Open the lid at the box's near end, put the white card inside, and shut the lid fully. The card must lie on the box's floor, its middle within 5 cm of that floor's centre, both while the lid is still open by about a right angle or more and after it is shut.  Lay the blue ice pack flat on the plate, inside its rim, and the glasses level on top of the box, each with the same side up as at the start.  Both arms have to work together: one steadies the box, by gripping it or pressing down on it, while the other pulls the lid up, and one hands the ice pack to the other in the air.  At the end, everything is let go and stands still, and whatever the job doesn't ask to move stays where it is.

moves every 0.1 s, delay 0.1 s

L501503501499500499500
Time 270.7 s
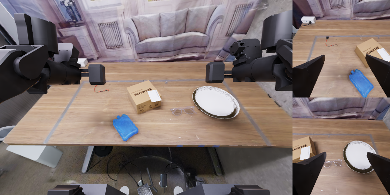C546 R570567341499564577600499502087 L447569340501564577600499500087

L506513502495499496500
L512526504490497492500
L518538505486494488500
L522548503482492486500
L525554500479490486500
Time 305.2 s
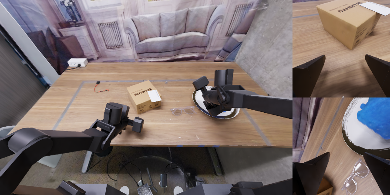C546 R568614360498569573556561444072 L480628337526558577595499469086

R430493499500467474500
R431494494502467474500
R434493490503468475500
R438493487503470477500
R444495484503474480500
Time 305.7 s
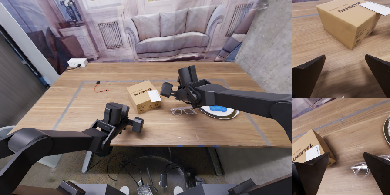C546 R534611358487571569596526491072 L480628337526558577595499469086

R453494484504477483500
R462495485504481485500
R473496488503486489500
R484498493502492494500
R493499498500497498500
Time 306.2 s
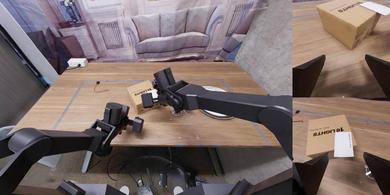C546 R514608351481571568597501526072 L480628337526558577595499469086

hold
hold
hold
hold
R501506501 L500501499500500500495
R500512502 L500501500500500500495
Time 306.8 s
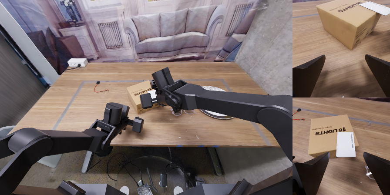C546 R513609351481571567596500528072 L480628337526558577595499469084

R500511502 L500500500500500500494
R499510503 L500500500500500500494
R499512505 L499500500500500500495
R498509503 L500500500500500500494
R498508504 L500500500500500500494
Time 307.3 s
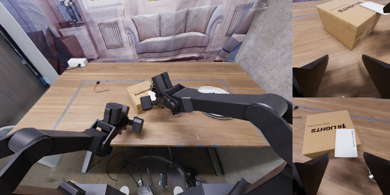C546 R513614352481571567596500527072 L480628337526558577595499469070

R499509505 L500500500500500500494
R499506503501500500495 L500499500500500500494
R500502501500500500495 L500500500500500500494
L500500500500500500494
L500500500500500500495
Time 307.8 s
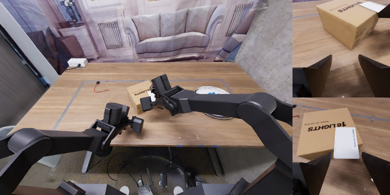C546 R513617354481571568596500527066 L480628337526558577595499469055

hold
hold
hold
hold
hold
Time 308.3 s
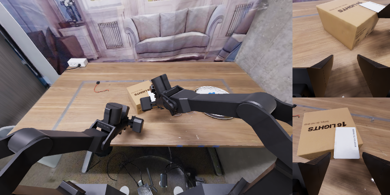C546 R513617354481571567596500527067 L480628337526558577595499469051

hold
R500501500500500500495
R500500500501500500495
R499500499500500500494
R501500500500501500494
R500499500500500500495
hold
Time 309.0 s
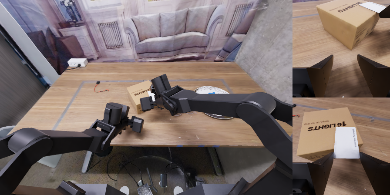C546 R513617353481571567596500527054 L480628337526558577595499469051

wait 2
R500501500500500500495
R500500500500500500495
R500499500500500500494
R500500500500500499495
R500500500500500500495
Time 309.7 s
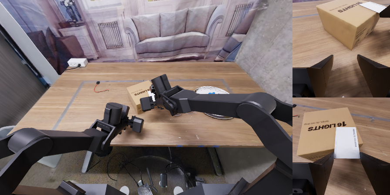C546 R513617353481571567596500527052 L480628337526558577595499469051

R500500500500500500507
hold
hold
hold
R499495501 L505502503
R499488502 L508504505
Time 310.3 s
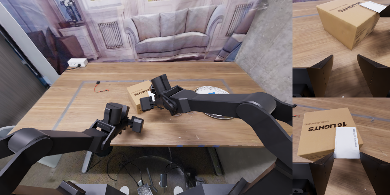C546 R513616353481571567596500527051 L480628337526558577595499469051

R499485503 L512505506
R499490502 L507503505
R495495505500497500500 L506503504
R493498510500495500500 L506503504
R493499513500494500500 L508503505
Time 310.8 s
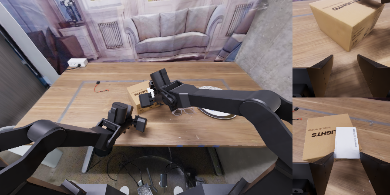C546 R512612356480572567596500529051 L484630339526559577595499468051

R492499513499494500500 L507503505
R492499513499494499500 L507503506
R492499513499494499500 L508503505
R494499509500496500500 L505502504
R494500508500496500500 L502501501
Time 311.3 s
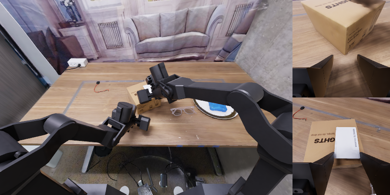C546 R508612362474573564592500538051 L488632341526559577595499468051

R494499511500495500500
R492500513500494500500
R492500513500494500500
R492500513500495500500
R492499512500495500500
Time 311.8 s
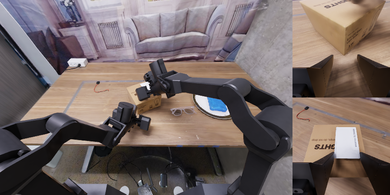C546 R505612368469573561589500546051 L488632341526558577595499468051

R493499509500495500500
R493499510500495500500
R492499511500495500500
R492499513501494500500
R492500512501494500500
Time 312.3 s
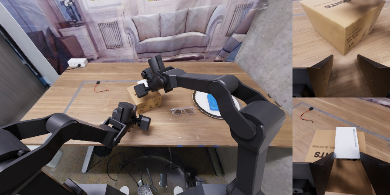C546 R501612373464573558585500553051 L488632341526558577595499468051

R491500512500494500500
R492499513500494501500
R493499509500495501500
R495502509501496500500
R494503509501496500500
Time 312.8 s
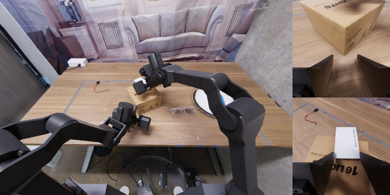C546 R497612379457572554579501561051 L488632341526558577595499468051

R493503509501495500500
R494503509500495501500
R496501508500496501500
R496500505501497500500
R498504502
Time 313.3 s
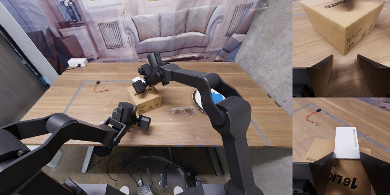C546 R495614383453572552575501566051 L488632341526558577595499468051

R500506500
R500507500
R500507500
R500508499
R500507498
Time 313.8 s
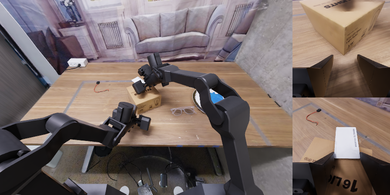C546 R494615384452571553574500567051 L488632341526558577595499468051

R502507499
R501508499
R501511498
R501512498
R501513498
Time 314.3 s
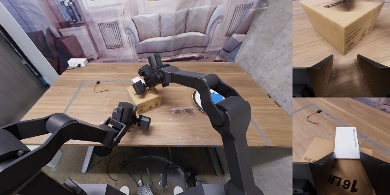C546 R494615384452569553574500567051 L488632341526558577595499468051

R501514498
R501515498
R501515497
R502517497497500499500
R502517497497500498500
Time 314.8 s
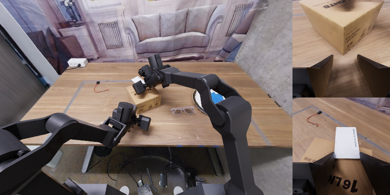C546 R494615384451568554574500567051 L488632341526558577595499468051

R502515497497500498500
R502515497497500498500
R502515497497500498500
R502514497497500498500
R502515497497500498500
R501515497497500498500
R503515497497501498500
R502515497497500498500
R501515496497500498500
R502515497497500498500
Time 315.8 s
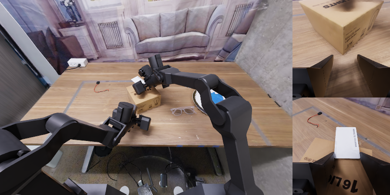C546 R494615384450567555574500568051 L488632341526558577595499468051

R502516497497500498500
R502515497497500498500
R501515497497500498500
R501514497497500498500 L505502504
R501514496497500498500 L509504507
R501514497497500498500 L510504507
R502515497497500498500 L509502504
R501514497497500498500 L508501503
R502515497497500498500 L507500500
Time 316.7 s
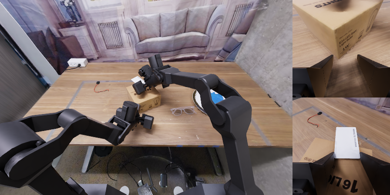C546 R494615384450567554574500568051 L492634344526558577595499468051

R502515497497500498500 L505500498
R503515497497500498500 L504501497
R503515497497500498500 L505501497
R501516496497500498500 L507500496
R501514497497500498500 L506500496
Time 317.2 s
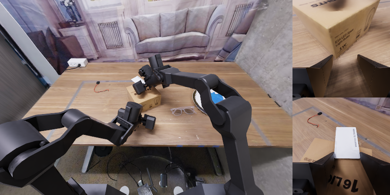C546 R494615384450567555574500568051 L494634343525558577595500469051

R501515496497500498500 L505500495
R501515496497500498500 L504500495
R501515496497500498500 L504499497
R502515497497500498500 L503499496
R502514496497500498500 L504498496
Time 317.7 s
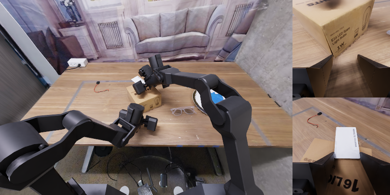C546 R494615384450567555574500567051 L496634341524559577595501469052

R501513496497500498500 L504498495
R501515496497500497500 L504498496
R502515497497500498500 L503498496
R501514496497500498500 L504497496
R502514496497500498500 L503498496
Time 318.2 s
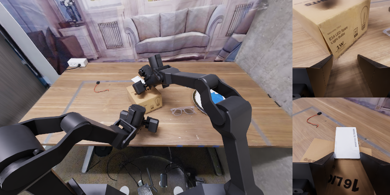C546 R494615384450567555574500567051 L497633339525559577595500469052

R501515496497500498500 L503498496
R502514496497500498500 L503498496
R501515496497500498500 L503498497
R502514497497500498500 L503498496
R502514496497500498500 L502497498
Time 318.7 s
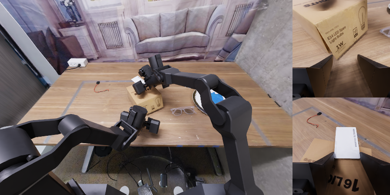C546 R494615384450567555574500567051 L498633338525559577595501469052

R501514496497500498500 L502499499
R502515496496500498500
R501514496496500498500
R501514496497500498500
R502515497497500498500
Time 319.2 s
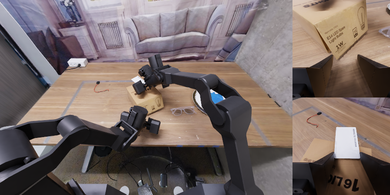C546 R494615384450567555574500567051 L498632337525559577595501469052

R502516496497500498500
R502514497497500498500
R501515496497500498500
R501514496497500498500
R501515496497500498500
R502515496497500498500
